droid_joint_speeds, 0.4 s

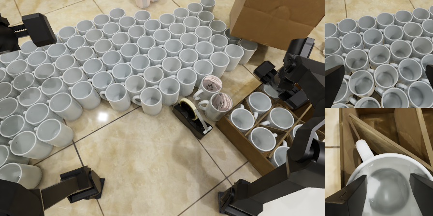R joints -17 108 81 -37 15 29, 415 -403 96, 33 -38 -87, -76 -65 -1, 48. L joints 25 78 95 -60 -1 -1, 322 381 336, 66 32 -68, 44 -90 0, 86. Camera 32 0 642, 42 4 -91, 10 -99 1

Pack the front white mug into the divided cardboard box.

[0.00, 0.00, -0.02, 0.03, 0.00, -0.01, 0.09, 0.00, 0.00, 0.00, 0.00, 0.00, 0.00, 0.00]
